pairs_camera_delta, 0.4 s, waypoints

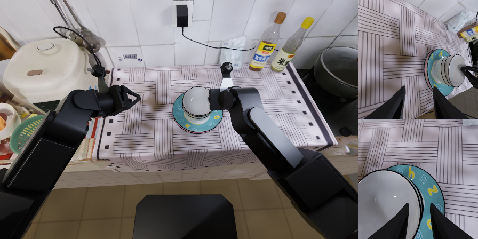R 125 -74 570, -21 -14 97, 98 -7 20, 30. L -147 -63 511, 53 -18 83, 78 -26 -56, 38. Base. Camera 572, -1 -49 -87

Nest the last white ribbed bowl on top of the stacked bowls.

R: position x=+9 y=-17 z=-35 rotation rx=+0.0 ry=-1.1 rz=-0.7 grip=+10 | L: position x=+0 y=+0 z=+0 grip=+1 | base forward=+0 left=+0 turn_left=+0.0
